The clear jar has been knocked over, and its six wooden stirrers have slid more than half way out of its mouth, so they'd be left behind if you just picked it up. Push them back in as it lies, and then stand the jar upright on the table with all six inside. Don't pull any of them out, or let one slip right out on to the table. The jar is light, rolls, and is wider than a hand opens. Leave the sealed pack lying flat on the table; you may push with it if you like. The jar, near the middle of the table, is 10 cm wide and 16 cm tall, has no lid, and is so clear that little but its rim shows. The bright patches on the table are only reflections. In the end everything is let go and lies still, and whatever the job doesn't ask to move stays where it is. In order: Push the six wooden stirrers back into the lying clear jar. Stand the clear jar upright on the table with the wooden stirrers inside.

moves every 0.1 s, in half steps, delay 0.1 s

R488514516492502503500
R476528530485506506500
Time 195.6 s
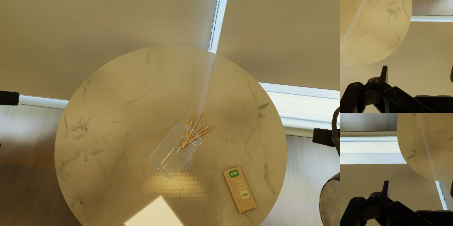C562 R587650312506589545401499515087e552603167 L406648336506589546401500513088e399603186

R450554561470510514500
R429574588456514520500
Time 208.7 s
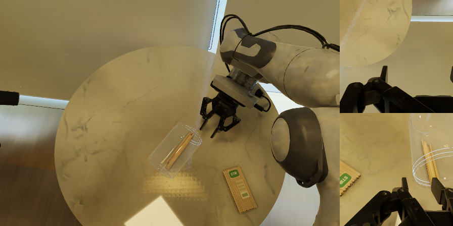C562 R529729347450561439423500563039e567613295 L406648336506589546401500513088e399603186

hold
hold
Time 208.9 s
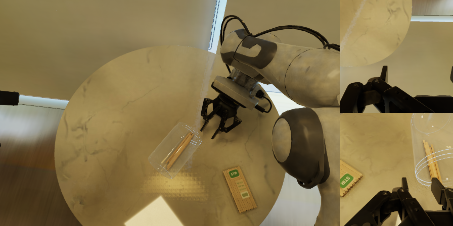C562 R530729346450562439422500563039e567612294 L406648336506589546401500513088e399603186

R498502502
R496502503
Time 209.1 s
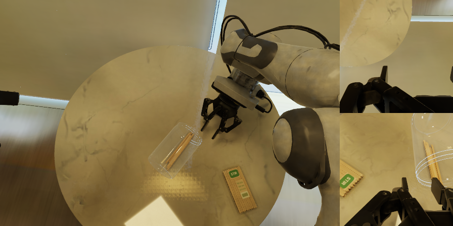C562 R530729346450562439422500563039e567612294 L406648336506589546401500513088e399603186

R496502503
R498502502
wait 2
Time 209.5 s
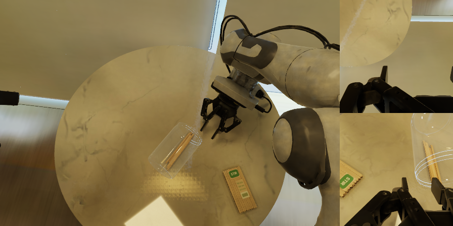C562 R530729346450562439422500563039e567612294 L406648336506589546401500513088e399603186

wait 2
R498502502
R498502502
R498502502
R500504502
R500504502
R500502502
hold
R501500504
R501500504
R501500504
R491508493
R481518482
R467528468498498500500
R460534455
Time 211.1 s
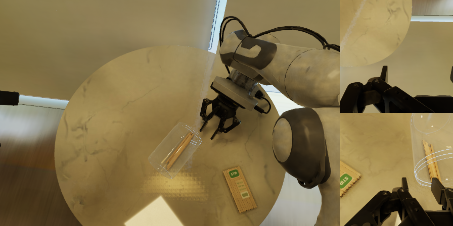C562 R529730346450562439422500563039e567612294 L406648336506589546401500513088e399603186

R461532453500498500494
R466526456500498500494
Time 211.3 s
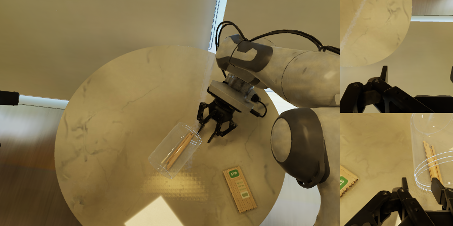C562 R526733343451561438422500562039e567613295 L406648336506589546401500513088e399603186

R476512469500500500482
R485502480502500500486
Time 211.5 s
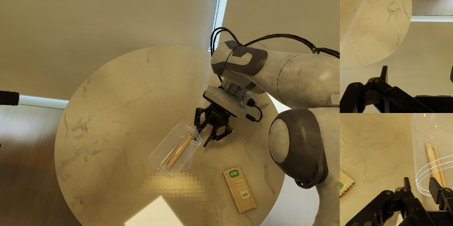C562 R524735341451561437421501562032e566613295 L406648336506589546401500513088e399603186

R492498487502502502472
R494496489502502502482
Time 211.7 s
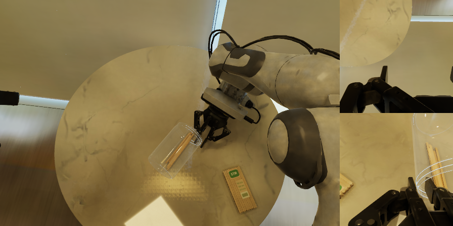C562 R523736340452561437421501561020e566613295 L406648336506589546401500513088e399603186

R494494489500502502480
R494492489500502502489
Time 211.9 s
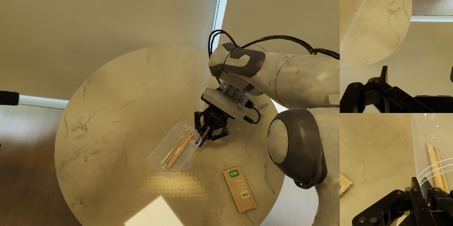C562 R523736340452561437421501562008e566613295 L406648336506589546401500513088e399603186

R496494486500500500493
R496494486500500500493
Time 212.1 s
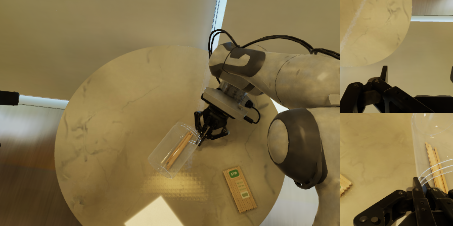C562 R523736340451561438421500562006e566613295 L406648336506589546401500513088e399603186

R498486488500500500493
R499478490
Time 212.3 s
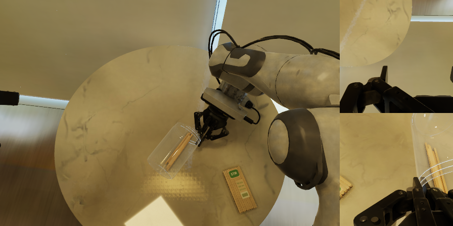C562 R522735340451561438421500562006e565612294 L406648336506589546401500513088e399603186

R501466496
R502458498
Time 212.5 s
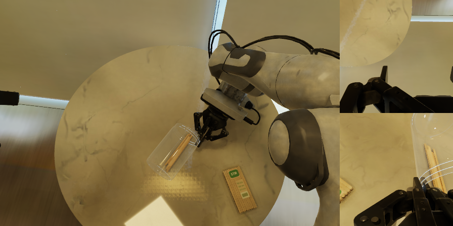C562 R522734339451561437421500562005e565611294 L406648336506589546401500513088e399603186

R502456500
R502456500
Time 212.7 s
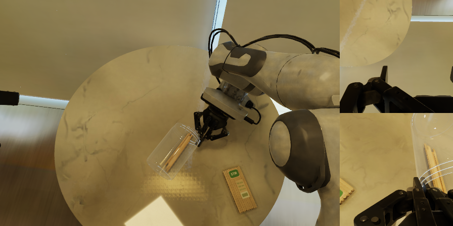C562 R522733339451561438421500562005e565610293 L406648336506589546401500513088e399603186

R502464498
R501474496
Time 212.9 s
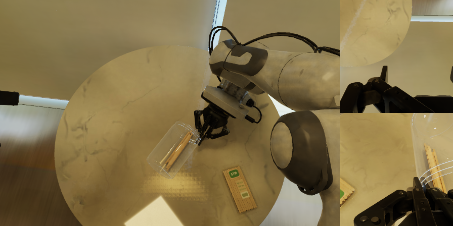C562 R522731339451562439421499562005e565609292 L406648336506589546401500513088e399603186

R501480496
R499484496
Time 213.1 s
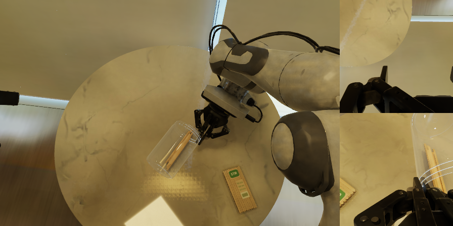C562 R522730339451562439421499561005e565608291 L406648336506589546401500513088e399603186

R500484498
R500484498
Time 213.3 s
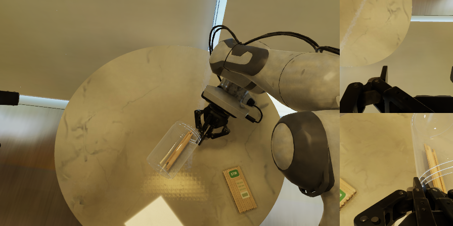C562 R522730339451562438421499562005e565608291 L406648336506589546401500513088e399603186

R500486500
R500488502
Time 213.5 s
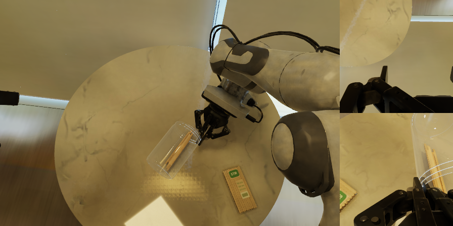C562 R522729338451561438421499562005e565608291 L406648336506589546401500513088e399603186

R500492502
R499498504
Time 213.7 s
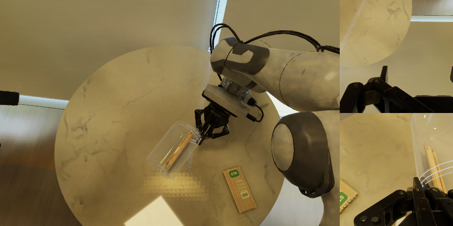C562 R522728338451561438421500562005e565607291 L406648336506589546401500513088e399603186

hold
R498502502
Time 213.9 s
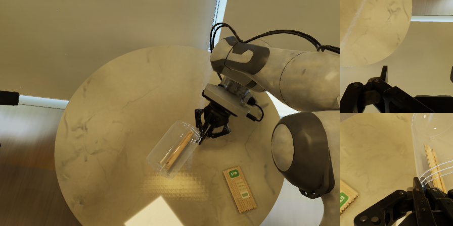C562 R522727338451561438421500562005e565607291 L406648336506589546401500513088e399603186

R501502504
R501502504
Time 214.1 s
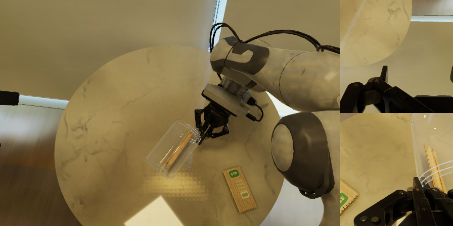C562 R522727338451561438421500562005e565607291 L406648336506589546401500513088e399603186

R501502504
R500502502
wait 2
R501490504507500495494
R503476506515500490494
R507452509529500478494
R512430511544500466494
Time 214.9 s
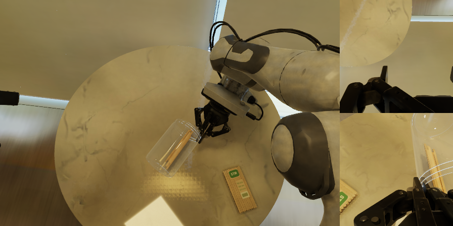C562 R522726340452563440422500562005e564605289 L406648336506589546401500513088e399603186

R519418503555498456494
R524412495560498451494
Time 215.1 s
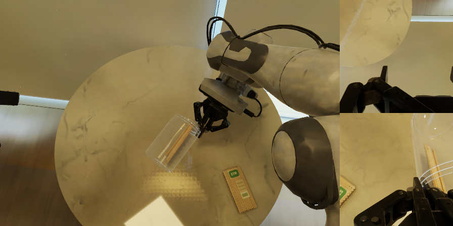C562 R522722344456572446422499563005e562600284 L406648336506589546401500513088e399603186

R529418488564498449494
R532428485564498449494
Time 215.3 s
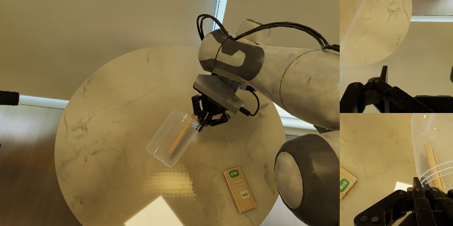C562 R522715346465584457422499562005e559592275 L406648336506589546401500513088e399603186

R536442485564498449494
R537452487564498451494
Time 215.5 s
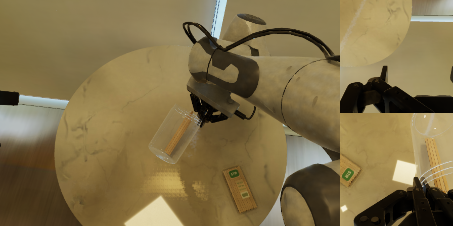C562 R523709347477593471422500562005e557586265 L406648336506589546401500513088e399603186

R535462491564498453494
R531468494564498453494
